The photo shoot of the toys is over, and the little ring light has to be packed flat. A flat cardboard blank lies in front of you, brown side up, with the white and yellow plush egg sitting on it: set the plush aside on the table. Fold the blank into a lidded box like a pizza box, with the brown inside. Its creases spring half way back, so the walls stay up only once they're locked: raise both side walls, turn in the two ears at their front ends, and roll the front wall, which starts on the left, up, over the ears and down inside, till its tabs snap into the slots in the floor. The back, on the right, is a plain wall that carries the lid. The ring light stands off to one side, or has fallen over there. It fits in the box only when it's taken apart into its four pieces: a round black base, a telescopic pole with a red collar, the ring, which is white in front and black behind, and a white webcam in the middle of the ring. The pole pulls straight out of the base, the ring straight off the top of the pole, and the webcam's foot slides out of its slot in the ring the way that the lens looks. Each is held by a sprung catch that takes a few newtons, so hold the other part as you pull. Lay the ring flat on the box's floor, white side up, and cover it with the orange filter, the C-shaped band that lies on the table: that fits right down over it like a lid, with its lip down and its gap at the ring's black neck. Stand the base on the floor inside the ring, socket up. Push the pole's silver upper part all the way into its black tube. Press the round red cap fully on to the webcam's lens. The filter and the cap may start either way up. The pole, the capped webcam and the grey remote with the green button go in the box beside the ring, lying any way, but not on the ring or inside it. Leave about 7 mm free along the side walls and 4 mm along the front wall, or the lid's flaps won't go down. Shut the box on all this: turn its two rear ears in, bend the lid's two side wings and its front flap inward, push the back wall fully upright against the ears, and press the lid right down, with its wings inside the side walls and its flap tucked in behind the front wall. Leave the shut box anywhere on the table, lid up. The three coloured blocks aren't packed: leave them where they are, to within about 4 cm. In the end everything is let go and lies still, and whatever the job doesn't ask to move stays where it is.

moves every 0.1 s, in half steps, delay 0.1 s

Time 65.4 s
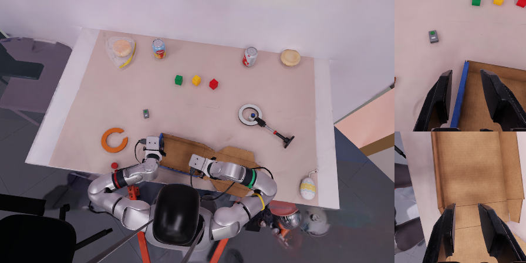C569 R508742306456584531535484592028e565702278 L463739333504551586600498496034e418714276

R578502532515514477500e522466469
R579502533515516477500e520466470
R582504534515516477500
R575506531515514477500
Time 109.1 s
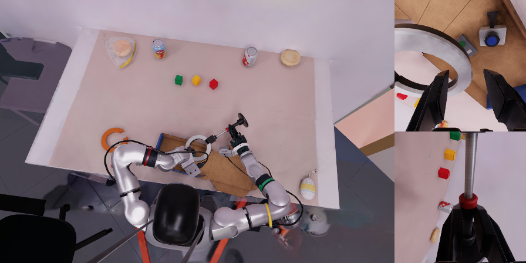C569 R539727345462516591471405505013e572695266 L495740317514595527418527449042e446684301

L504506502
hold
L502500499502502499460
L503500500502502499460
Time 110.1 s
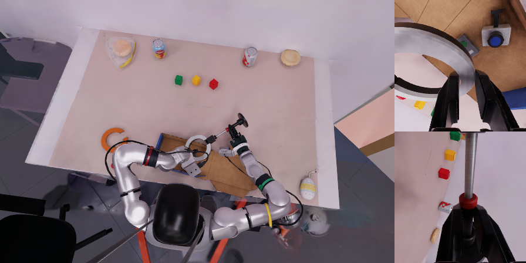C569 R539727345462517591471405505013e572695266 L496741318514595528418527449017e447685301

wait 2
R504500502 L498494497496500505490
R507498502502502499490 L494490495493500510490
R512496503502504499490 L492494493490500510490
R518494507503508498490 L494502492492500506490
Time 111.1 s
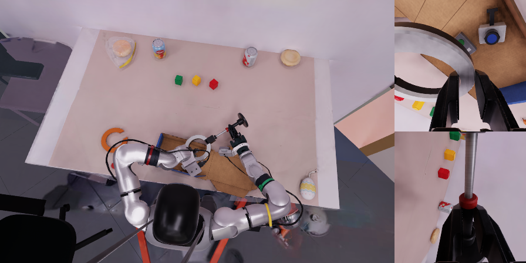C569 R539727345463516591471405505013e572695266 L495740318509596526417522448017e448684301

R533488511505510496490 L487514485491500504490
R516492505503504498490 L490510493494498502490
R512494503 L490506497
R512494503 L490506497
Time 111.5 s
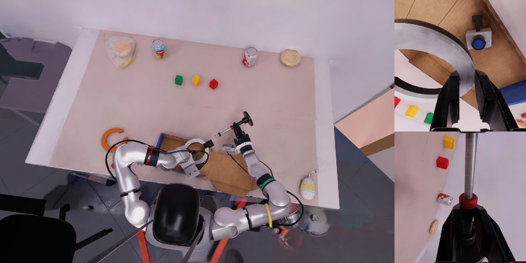C569 R544725347468514594469405504013e572695266 L493742315506598521416516448016e448684301

R508494504 L492502499
R502498503498498501490 L493500500502498499490
R498500504497494502490 L494496502505500496490
R495504504495492504490 L495494504508500494490
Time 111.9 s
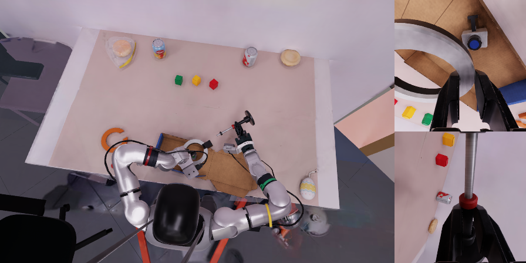C569 R545724348469514594469405504013e572695266 L492742314505598520416515447016e447684301

R491506502495490504490 L495492506511500492490
R487506502494488505490 L496490508513500490490
R491504502497492502490 L498492507510500493490
R496502501 L499496506505500496490
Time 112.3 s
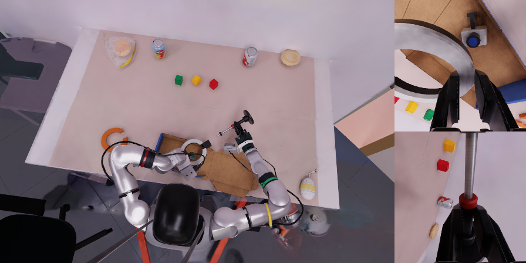C569 R544725348464516592470405505013e572695267 L490741314509597524417521448016e444684300

L500498507
R497502500 L500498507
L500498507
L500498507
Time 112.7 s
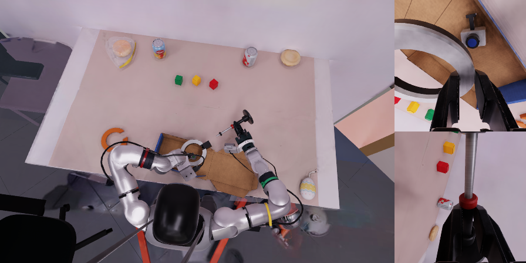C569 R544725348463516591470405505013e572695267 L490741313510597524417521449016e444684300

L500498507
L501498504
hold
hold
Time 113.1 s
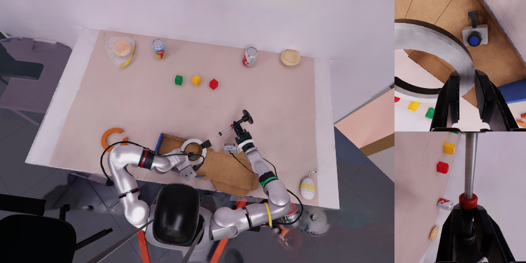C569 R544725348462516591471405505013e572695267 L490741314510596525417522449016e443684300

hold
L471506504499504508490
L440512507495506516490
L441514504494506519490
L446514500494510519490
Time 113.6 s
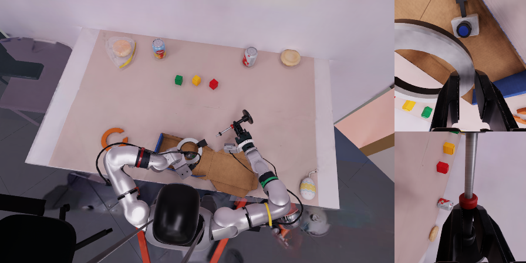C569 R544725348463516591471405505013e572695267 L484742316505597524416518449016e440683298

L447512502494510519490
L441512504494508519490
L463508500495508514490
L468506501496506511490
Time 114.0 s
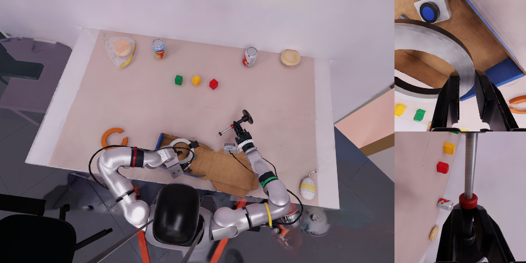C569 R544725348463516591471405505013e572695267 L476744316497598522413508452016e436683296

L473506500497504510490
L471506501497504510490
L476506501496504508490
L477504499498502507490
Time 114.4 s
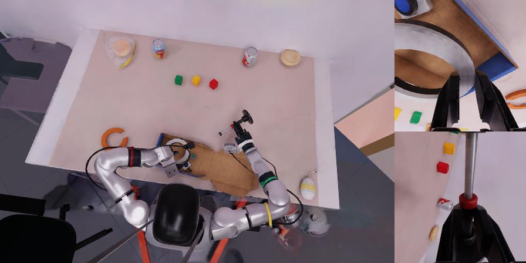C569 R544725348463516591471405505013e572695267 L471745317492598520411502455016e434683295

L480504500498502507490
L482504499498502507490
L482504499498504507490
L482504499496502505490
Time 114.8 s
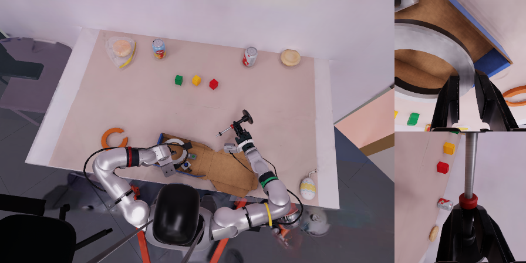C569 R544725348463516591471405505013e572695267 L468745317490598520410499456016e432683294

L489502498
L495502496
L498502497
L499502496
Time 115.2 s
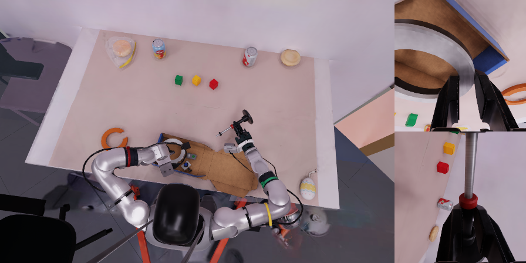C569 R544725348463516591471405505013e572695267 L466746318488597519410498456016e432683293

L499502496
L499502496
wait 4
L500520500
L498536501
L498536504
L497530510
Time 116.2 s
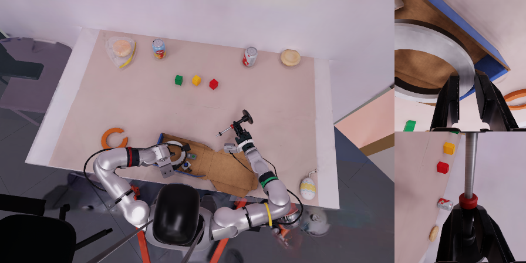C569 R544725348463516591471405505013e572695267 L466750316488598517410496457016e432684294

L499528508
L498526507504498499490
L498520507
L498516507
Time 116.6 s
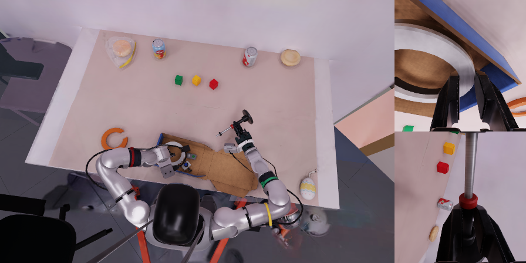C569 R544725348463516591471405505013e572695267 L466755317488598517410497456016e433687296

L501516504
L498516504
L498516504
L498514504
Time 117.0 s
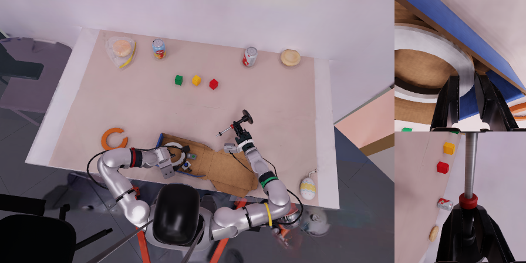C569 R544725348463516591471405505013e572695267 L466757317488598518410497456016e434689296

L501508504
L500504503
hold
hold
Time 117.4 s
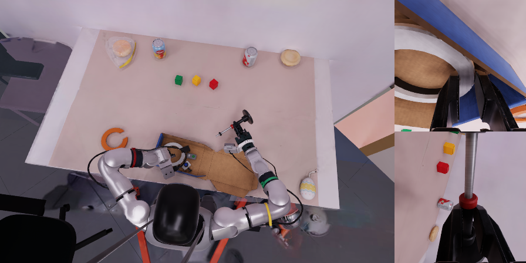C569 R544725348463516591471405505013e572695267 L466759317488598518411497455016e434689296

hold
hold
hold
hold
hold
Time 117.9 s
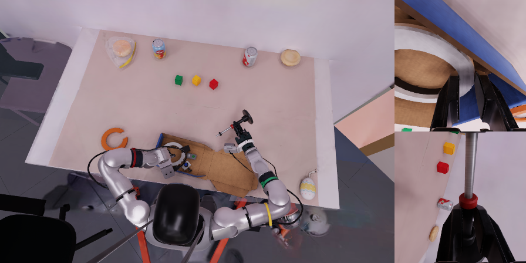C569 R544725348463516591471405505013e572695267 L466759318488597519410498456016e434689296

R481502491490496513490 L497502500500500500514
R463502483479492525490 L499502498500500500510
R449502478471488534490 L499502498498500501507
R441498477473486537490
